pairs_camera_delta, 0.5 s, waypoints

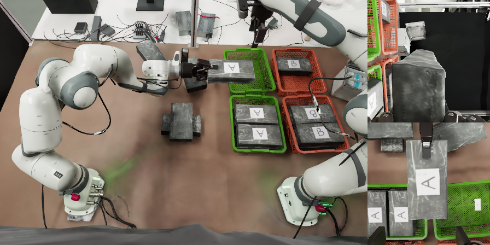R 276 -335 833, 1 44 90, 3 -90 44, 88. L 157 -253 1022, 100 2 -2, -1 -44 -90, 49. Camera 1095, -1 -44 -90

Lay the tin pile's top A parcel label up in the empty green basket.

R: position x=-12 y=-50 z=+78 rotation rx=+20.3 ry=-9.9 rz=-6.7 | L: position x=+4 y=-98 z=+18 rotation rx=-32.4 ry=+0.2 rz=-9.4 grip=-39
